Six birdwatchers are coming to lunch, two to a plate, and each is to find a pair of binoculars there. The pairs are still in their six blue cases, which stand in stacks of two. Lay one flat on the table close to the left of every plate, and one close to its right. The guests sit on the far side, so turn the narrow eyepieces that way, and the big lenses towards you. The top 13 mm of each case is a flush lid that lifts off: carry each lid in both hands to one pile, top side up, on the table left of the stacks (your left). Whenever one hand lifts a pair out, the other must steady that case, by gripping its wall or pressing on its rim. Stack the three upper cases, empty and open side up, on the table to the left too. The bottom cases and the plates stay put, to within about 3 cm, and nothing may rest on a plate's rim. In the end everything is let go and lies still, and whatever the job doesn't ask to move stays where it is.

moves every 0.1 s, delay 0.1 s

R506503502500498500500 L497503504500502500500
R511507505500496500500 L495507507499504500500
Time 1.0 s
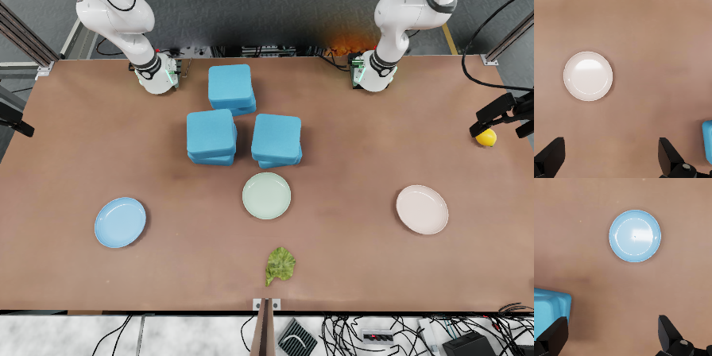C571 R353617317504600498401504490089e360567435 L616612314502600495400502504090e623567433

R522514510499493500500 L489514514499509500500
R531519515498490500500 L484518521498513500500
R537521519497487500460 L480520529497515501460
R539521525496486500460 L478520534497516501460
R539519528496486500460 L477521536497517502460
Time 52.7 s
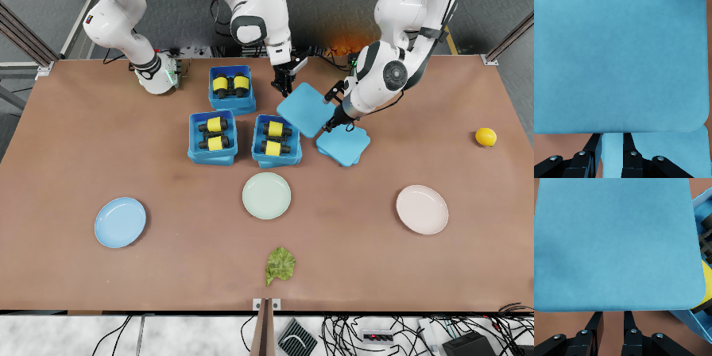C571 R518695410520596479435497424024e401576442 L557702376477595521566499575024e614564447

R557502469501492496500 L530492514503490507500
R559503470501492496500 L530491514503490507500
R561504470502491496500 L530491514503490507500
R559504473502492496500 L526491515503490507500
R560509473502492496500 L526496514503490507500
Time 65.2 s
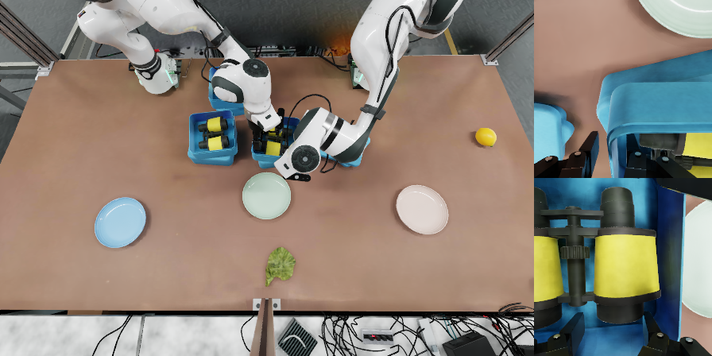C571 R487713363500599486488486402062e400584420 L527711355506587548401500513030e585595406

R506507490497501502500 L500504503
R506506490497501502500 L499504502
R505506490497501502500 L499503502
R505506491497501502500 L500502503
R504506493497501502500 L501501502
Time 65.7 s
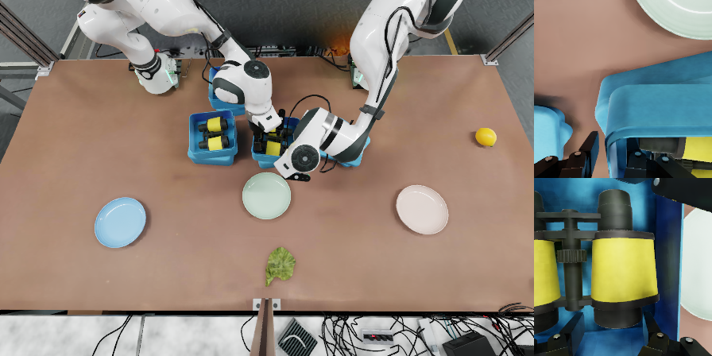C571 R488714362500599485488485402062e400585419 L526712355506588548401500513030e585595406

R503505496 L502499502
R501502498 L502497501
L503496500
R498497499 L502496500
R497497500 L502498499
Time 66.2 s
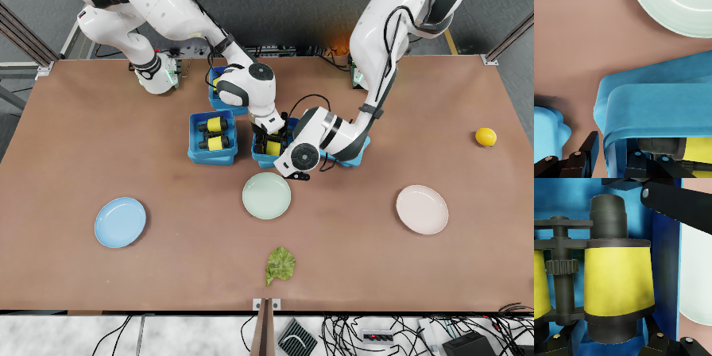C571 R489716360498598483488483402062e402587419 L526712355506588547401500513030e585595407

R497498501
R497498501
R497498501
R498498501
R498498501
R498498501
R498498501500500500460 L499501499500500500470
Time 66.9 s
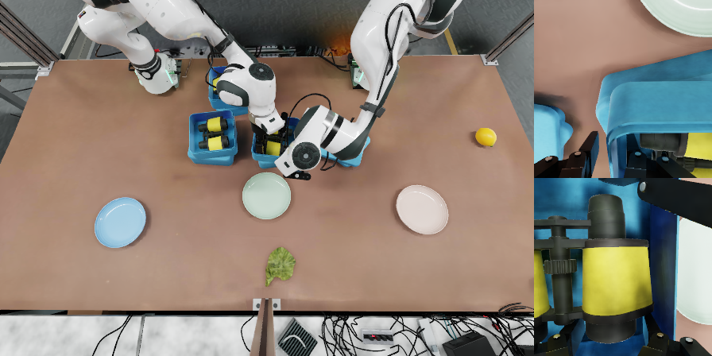C571 R489716360498598483488483402062e402587419 L527711355506588547401500513030e585594407

R498499501500500500460 L499501499500500500470
R498499501500500500460 L499501500500500500471
R498499501500500500460 L499501500500500500486
R497498501500500500460 L499502500500500500494
R497496501500500500460 L499502500500500500494
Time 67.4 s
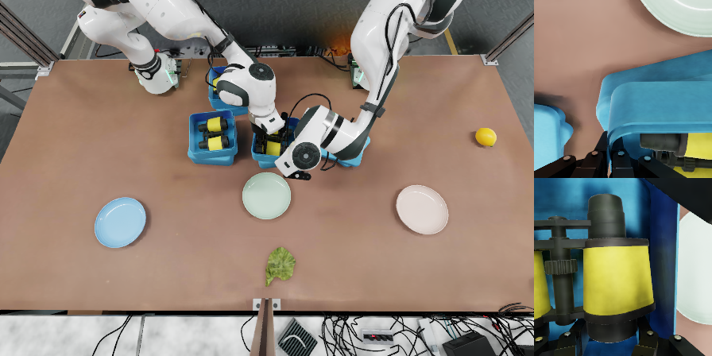C571 R489716360498598483488483402048e402587419 L527711355506588547401500513006e586594407

R494483502 L499502500500500500494
R490470502 L499502500
R488456503 L499502500
R487446505 L499502500
R489454507 L499502500
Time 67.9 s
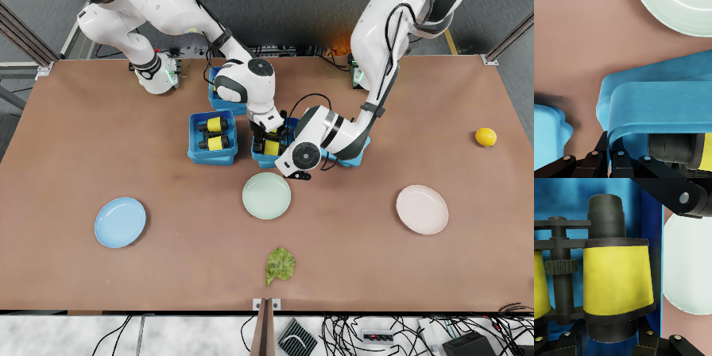C571 R487710359496598481487481403048e400584421 L527711355506588547401500513006e585594407

R486457508502501498490
R482462508503502498490
R473474507504508498490
R466482505503512497490
R460491503503517497490
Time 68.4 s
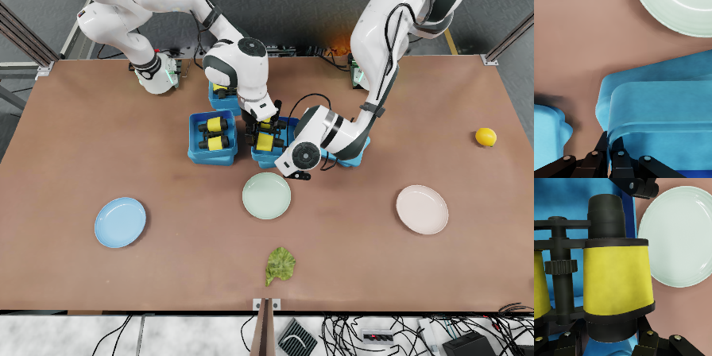C571 R480696359494598481482480404048e393577427 L527712355506588547401500513006e585594407

R456495501502521497490
R456493498502523497490
R458490495501524496490
R460487491501524496490 L500495500
R461486489501524496490 L500488500
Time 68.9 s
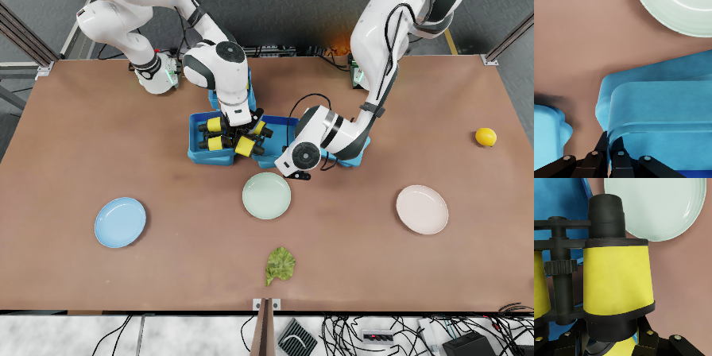C571 R463695356489598483458480412048e387573430 L527712355506588547401500513006e585594407

R463488485501524496490 L505477500
R464490483501524496490 L510465501500501500494
R467494479501524496490 L524463503500503500494
R470497477501524496490 L538462504500505499494
R474501474501525496490 L551468505500506499494
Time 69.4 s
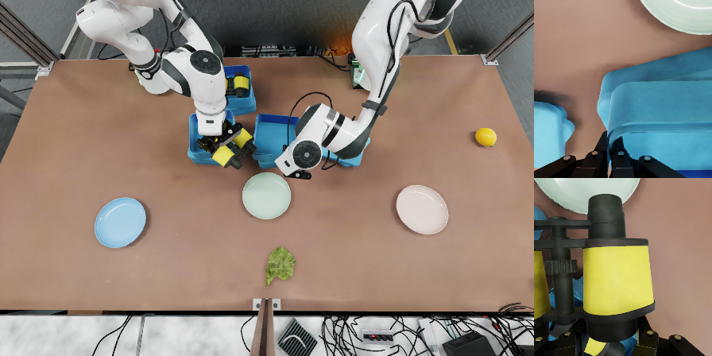C571 R446694348485598486433479429048e382571431 L528709355506588547401499514006e586593408

R478505473501525496490 L560474507500507499494
R487516474502524496490 L564480508499507498494
R494527475502524496490 L565484507499508498494
R502538476502524496490 L563487506498508498494
R507545475501524496490 L562488506498508499494
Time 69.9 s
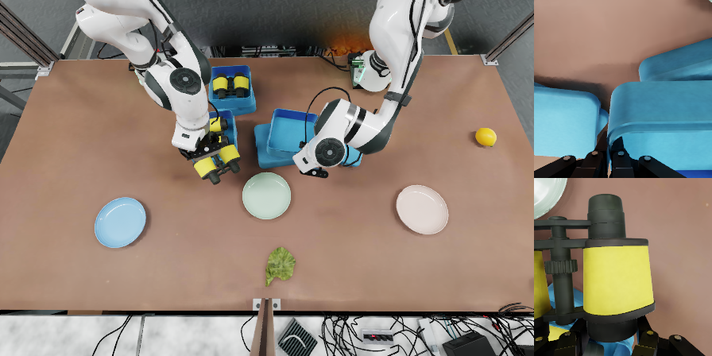C571 R434697340481598490415479452048e381572428 L544706356508587548402499520006e592586411

R509549473501524496490 L561489506498508499494
R509549471501524496490 L561489506498508499494
R508548470500524495490 L561489505497508499494
R508548470500524495490 L560489505497508499494
R509546472500521496490 L560488504498508499494
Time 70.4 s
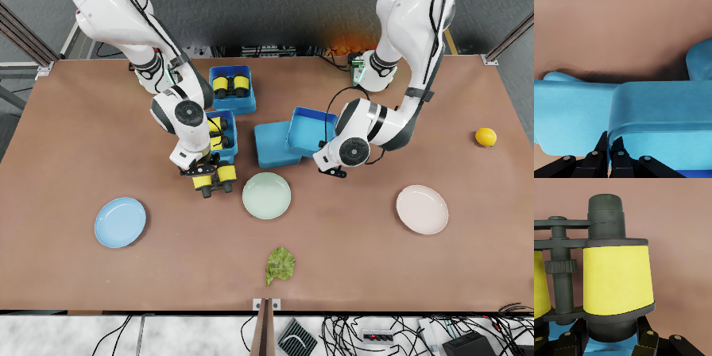C571 R430713335479598496404479480048e386579417 L562708357512588547404498527006e598581414

R509544475500519496490 L559488504498508499494
R512540480500513496490 L559488503498508498494
R514536484499508496490 L559489502498508498494
R515528487499504496490 L556489502498508499494
R514521489499502496490 L550488502498508499494
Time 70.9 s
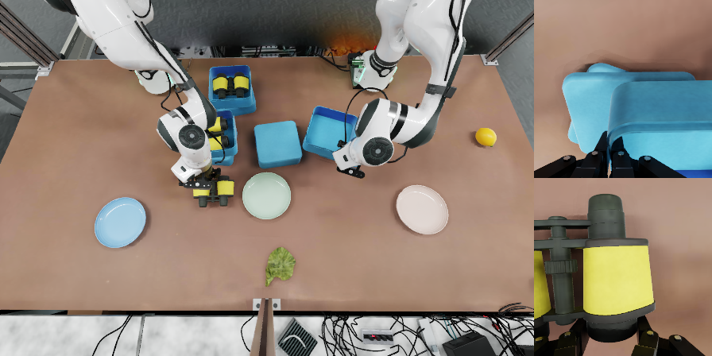C571 R429727330479598500402479497048e390587409 L581709356515588546406498534006e603578415

R513515489499501496490 L544487502498507499494
R513509489499501497490 L532486503498506498494
R512507489499501497490 L527485502498505498494
R512506489499501497490 L525486502498505498494
R512506490500501497490 L525486502498505499494
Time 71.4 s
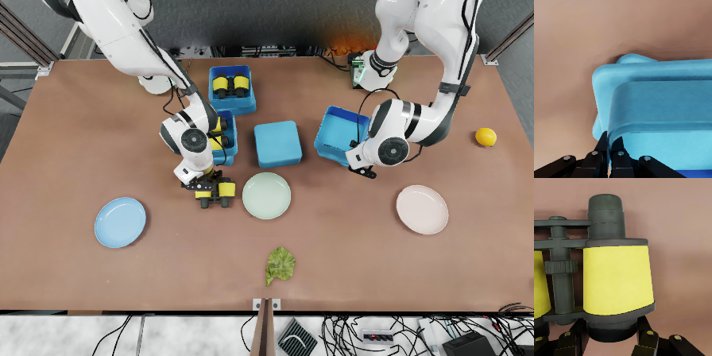C571 R430731330480598500402480497048e391589407 L591710356517588545408498538006e606577416

R511507490500501497490 L525486502498504499494
R511507491500501497490 L524485502498504499494
R510507492 L524485502498504498494
R507506494 L523485502498504498494
R504504497 L522485502498504498494
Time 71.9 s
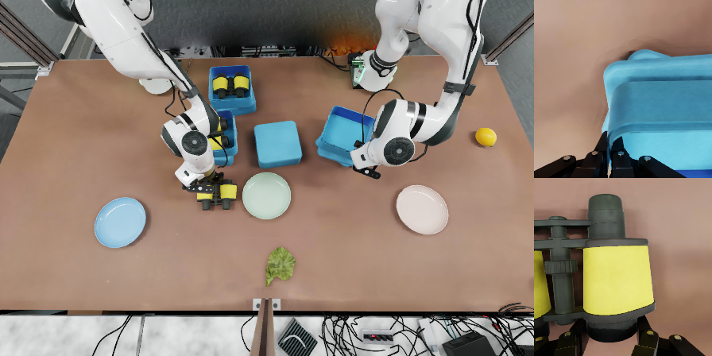C571 R432732328482598500402482499048e392591406 L595711356518588545408498540006e607576416

R502501499 L519485502498504498494
L516485502498503498494
R499498501 L514484502498503499494
R499498502 L513484502498503499494
R499498502 L513484502498503499494
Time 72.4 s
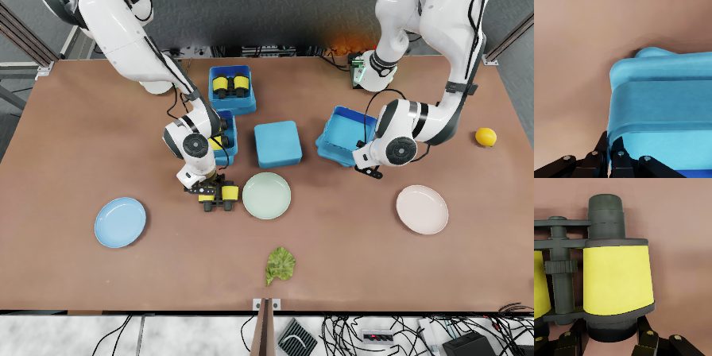C571 R433733327483598500402483499048e393592405 L597711356518588544409498541006e608576417

R499498502 L513484502498503498494
R499498502 L511485502
R499498502 L506488503
R499498502 L502493503
R499498502 L499498502
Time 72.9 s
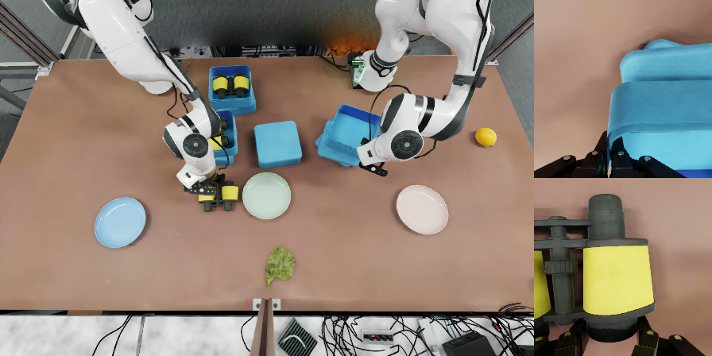C571 R433733327483598500402483498048e393592405 L601707356520589542410500543006e610574420

R499498502 L498501501
R499498502 L499503500
R499498502 L499503499
R499498502 L500503498
R499498502 L500503498
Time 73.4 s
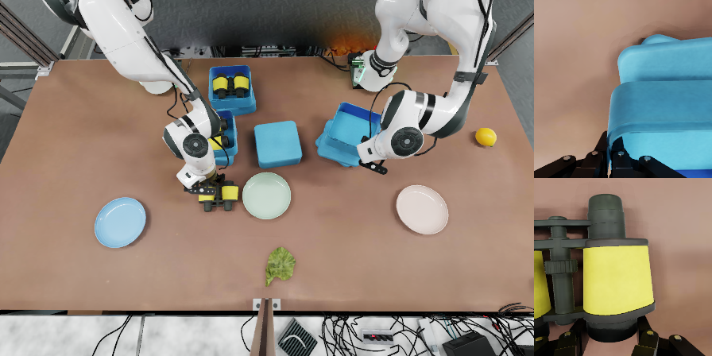C571 R433733327483598500402483498048e393592405 L601706357520589542410500544006e610573421

R499498502 L500503497
R499498502 L500503497
R499498502 L499502497
R499498502 L499501497
R499499502 L499500496
L499500497
hold
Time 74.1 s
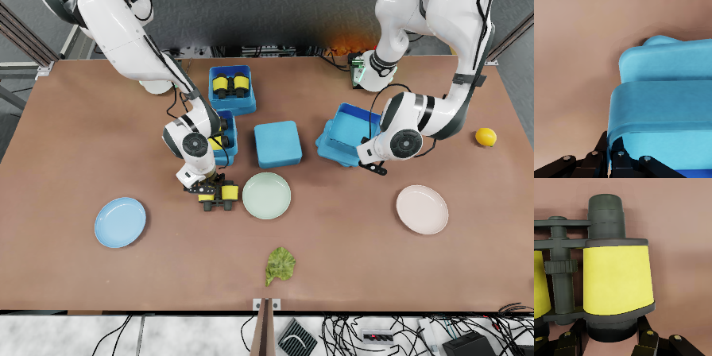C571 R433733328483598500402483498048e392592405 L601707356521588542410500544006e610574420

hold
hold
L514501500500501500494
L528502499500503500494
L541504497500505501494
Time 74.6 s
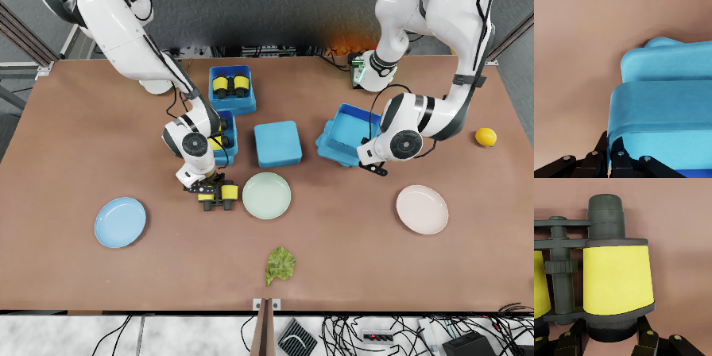C571 R432733328483598500402483498048e392591405 L602707356521588542410501544006e610574419

L549505498500506502494
L551507497500507502494
L550508497499507502494
L547508497499508502494
L546508496499508503494
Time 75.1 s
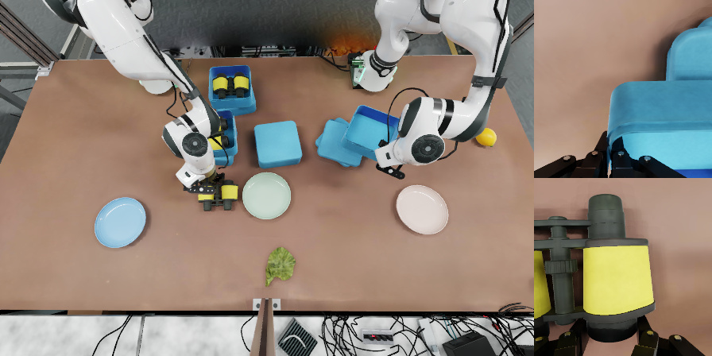C571 R432733328483598500402483498048e392591405 L619708353525587542412502548006e614574418

L545508496499509503494
L546508495499509503494
L547508495499508502494
L547508495499508502494
L547508494499508502494
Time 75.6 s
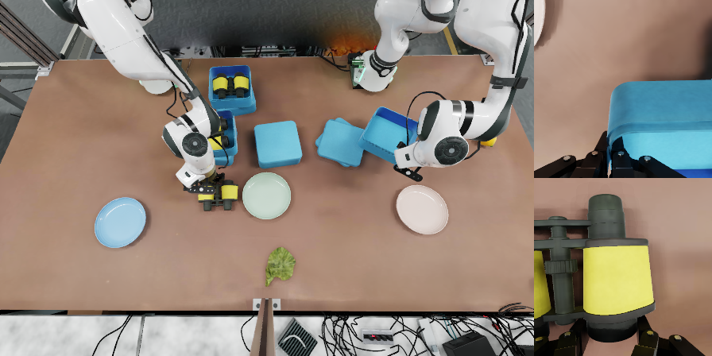C571 R432733328483598500402483498048e392591405 L637710351527588540416501555006e617574417

L546509493500509502494
L546508492500509502494
L546508490500509502494
L546507487499508502494
L547507486499508501494
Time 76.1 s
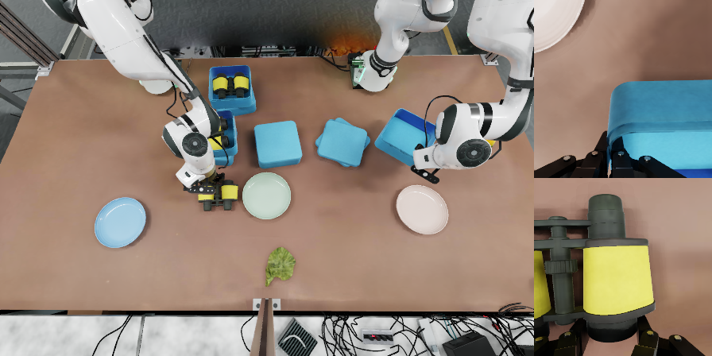C571 R432733328483598500402483498048e392591405 L654712348530588538421500561006e621576414

L547507485499508501494
L547507485499509501494
L546507484500509501494
L546507485500509501494
L544508485500508501494
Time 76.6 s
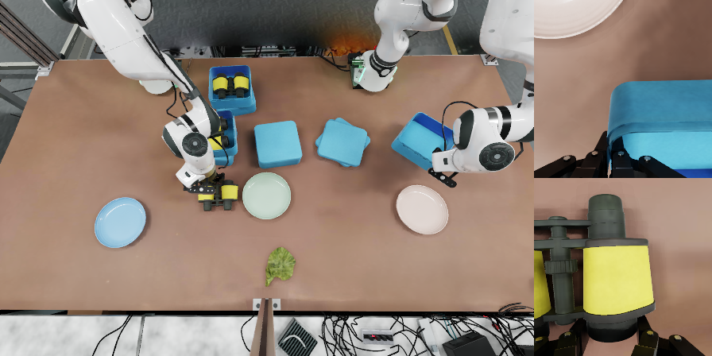C571 R432733328483598500402483498048e392591405 L671714344532588535426500567006e624578410

L542509485499508500494
L538510486499508500494
L535510487500507500494
L532510487500507500494
L532511487500507500494
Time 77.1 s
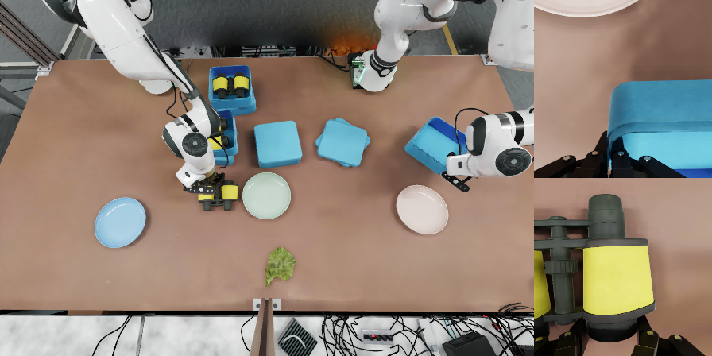C571 R432733328483598500402483498048e392591405 L684717340534588533430500571006e628582405

L528512488499507500494
L525513490499506500494
L518515493500505500494
L513516495500504500494
L509512496500504500494
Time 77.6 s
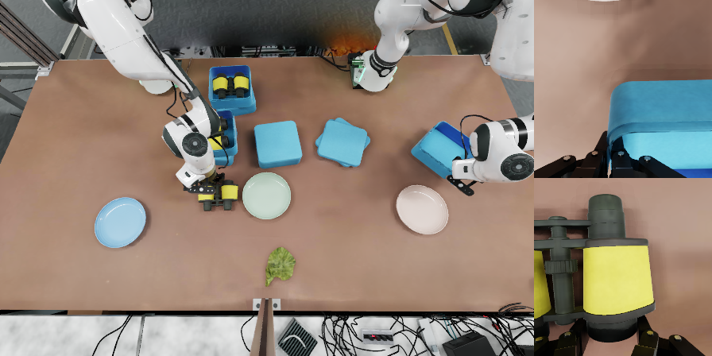C571 R432733328483598500402483498048e392591405 L692722337535588532433500574006e630586401

L506512496499503500494
L505510496499503501494
L505508497499503501494
L504508497
L504509497
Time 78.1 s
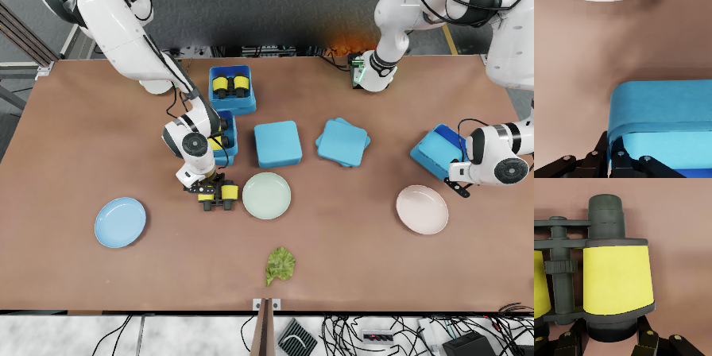C571 R432733328483598500402483498048e392591405 L693726336536588532433500575006e630589398

L503509497
L503508497
L503508498
L503506498
L502505498
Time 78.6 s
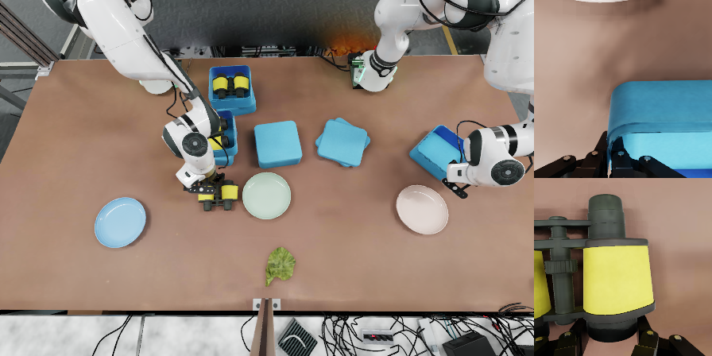C571 R432733328483598500402483498048e392591405 L693728336536588532434499575006e630590397

L502505498
L502505498
L502505498
L502505498
L502505498
L502505499
L501505499
L501505500
L500505500
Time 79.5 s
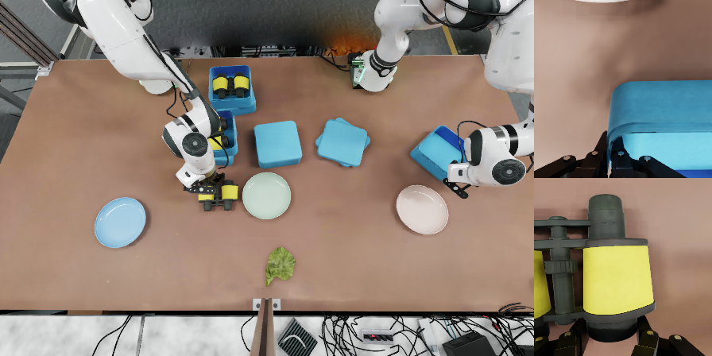C571 R432733328483598500402483498048e392591405 L694728336536588531435500576006e630590397

L499505501
L499505502
L499505502
R500500500500501500516 L499505502499499501524
R500500500500501500516 L499505502500499500524
R500500500500501500516 L499504502500499501524
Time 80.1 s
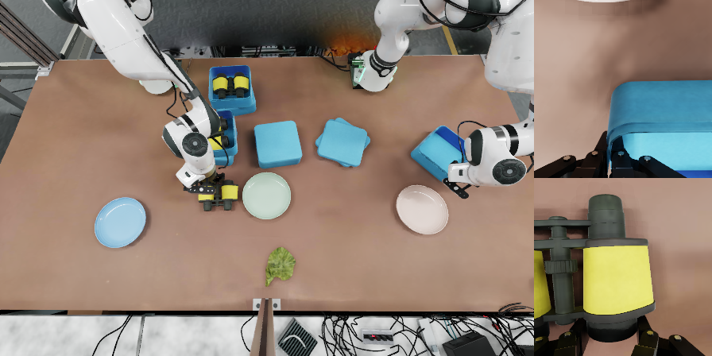C571 R432733328483598500402483498050e392591405 L694728335536588530435500576011e630591397

R500499500500501500511 L498502503500499500513
R501489502 L497492501
R502478504 L496484499
R504465509 L493469498
R504453513502500500500 L490455497
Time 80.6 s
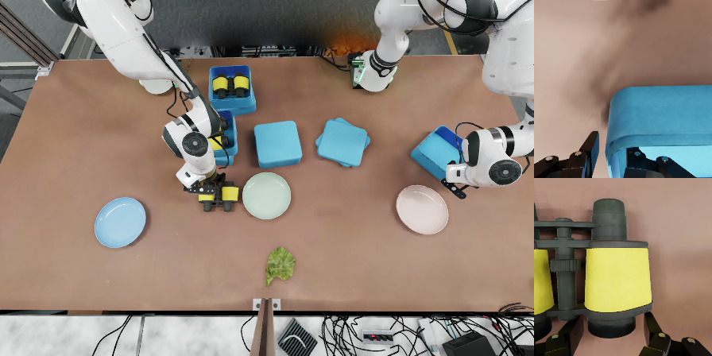C571 R434731327483599500401483499064e392591406 L695731336536588530435500576030e630591396

R501448521503500499500 L481448501500498501500
R498449527505499499500 L472447506500497501500
R495453533506499499466 L461456514500496502532
R492458537507498498466 L452465521499495502532
R490462538507497498467 L449473526499494501531
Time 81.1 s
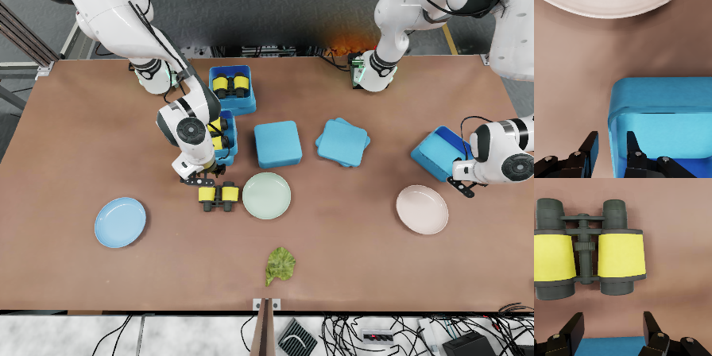C571 R437714331484599504401484500054e389583413 L689719334535589529434501575037e629585402

R489467538507497498484 L447479528498494501519
R488472539507497498500 L446481529498493501507
R488475538507497498500 L448483529498493501500
R488481539506497498500 L447483529498493501500
R488484539506497498500 L446483528497493501500
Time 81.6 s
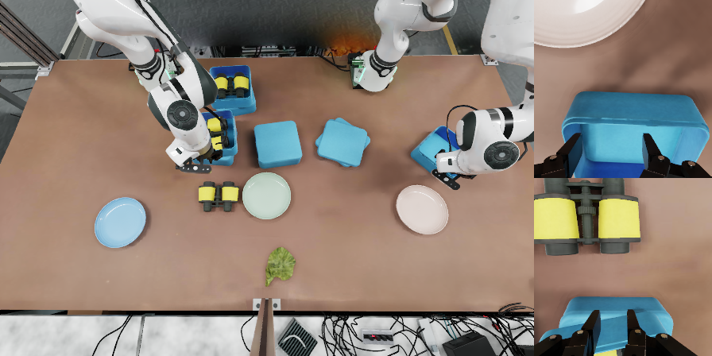C571 R437702342486598512401486499030e385577420 L672716340532590529430502572062e624579410

R488487539505497497500 L447483528497493501500
R488489539505497497500 L446483528497493502500
R488489539505497498500 L447483528497493502500
R488490539505498498500 L448483528498494501500
R489490539504498498500 L448483528498494501500
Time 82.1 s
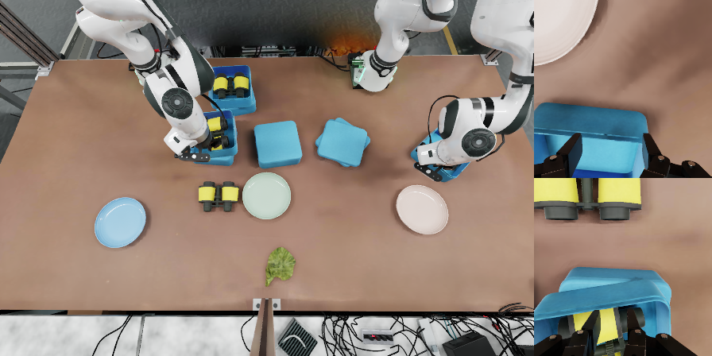C571 R437699353488598518401488498030e382573426 L655714347529592528426503567062e622574418

R489490539504498498500 L447483528498493501500
R488491539504497498500 L449483528497493501500
R488491539505497498500 L449482528497493501500
R488492539505497498500 L450482529497494501500
R488492538504498497500 L451482529497494501500
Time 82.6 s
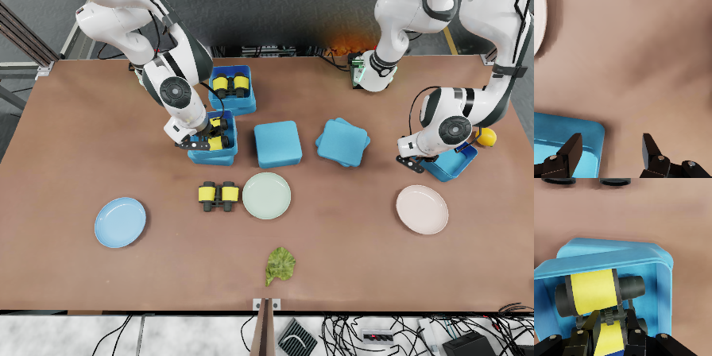C571 R436696364489597524401490497030e379570431 L638713353525593526421504562062e620570425

R489493538504498497500 L451483530498494500500
R488493539504498498500 L451483530498494500500
R488493539504497498500 L452483530498494500500
R489494539504497498500 L452483530497494500500
R490495539504497497500 L453483530497494500500
